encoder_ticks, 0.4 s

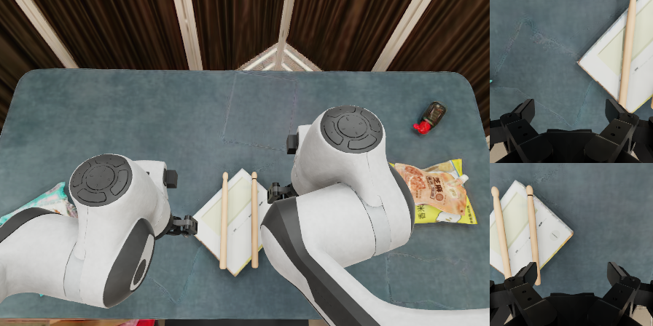R joints 32 -17 -15 -150 -6 134 -26, 392 -128 202, 0 0 -100, 5 -100 0, 85. L joints -2 -27 -17 -164 -12 138 -56, 325 150 170, -1 0 -100, 5 -100 0, 85. Camera 212 -16 858, 37 1 -93, 5 -100 1
2412,1856,1877,336,1979,3571,1756,85,2030,1744,1849,181,1912,3613,1410,85

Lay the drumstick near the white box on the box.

done
